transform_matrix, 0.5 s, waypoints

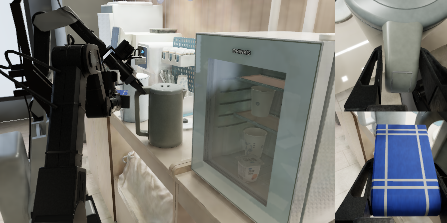R 251 167 218, 49 85 -21, 86 -50 0, 52. L 373 231 222, 64 -28 -72, -39 -92 1, 35. Camera -4 -720 494, 43 84 -33, 89 -45 1
right matrix: 0.108 0.864 0.492 0.251 0.178 -0.503 0.846 0.167 0.978 -0.004 -0.208 0.218; gripper: 0.052
left matrix: 0.663 -0.395 0.636 0.373 -0.277 -0.919 -0.282 0.231 0.695 0.011 -0.719 0.222; gripper: 0.035

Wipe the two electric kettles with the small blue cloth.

right gripper: 0.011
left matrix: 0.706 -0.050 0.707 0.364 -0.022 -0.999 -0.048 0.190 0.708 0.019 -0.706 0.228; gripper: 0.000
